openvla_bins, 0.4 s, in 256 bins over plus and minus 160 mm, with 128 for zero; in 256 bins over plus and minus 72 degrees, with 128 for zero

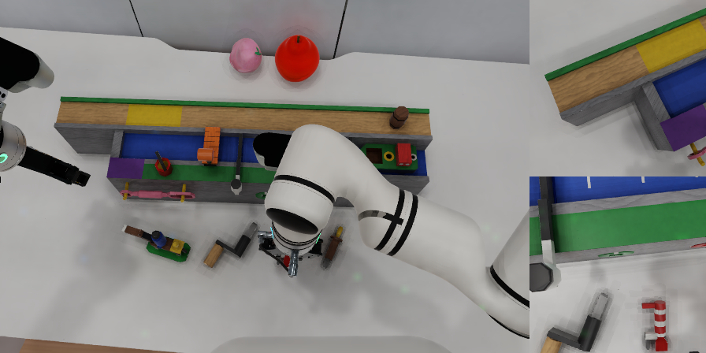R 38 117 706, 1 34 94, 100 9 -4, 27. L -281 -7 651, 9 18 98, 91 38 -15, 41. Camera 771, 0 -38 -93

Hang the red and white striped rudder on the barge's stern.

129 122 141 128 129 129 110 128 128 128 128 128 128 163
